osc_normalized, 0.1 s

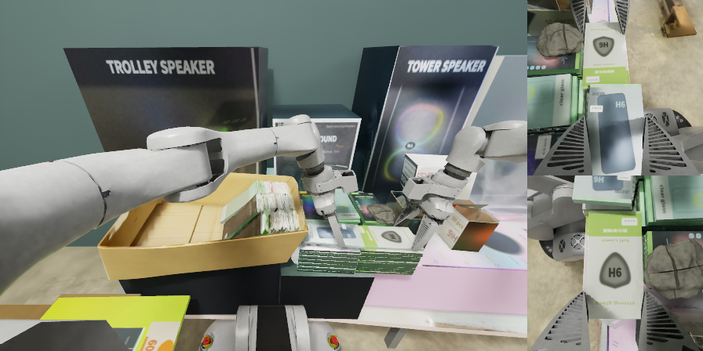R 269 -447 788, 1 21 -98, 100 -5 0, 93. L 266 -216 812, -6 -40 -91, -99 12 1, 94. Base. Camera -239 24 1312, 87 0 -50, 0 -100 0

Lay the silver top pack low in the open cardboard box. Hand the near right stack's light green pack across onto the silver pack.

[-0.006, 0.007, -0.009, 0.000, 0.000, 0.000, -0.44, 0.004, -0.052, 0.053, -0.002, -0.009, -0.003, -0.46, 0.000, 0.000, 0.000]
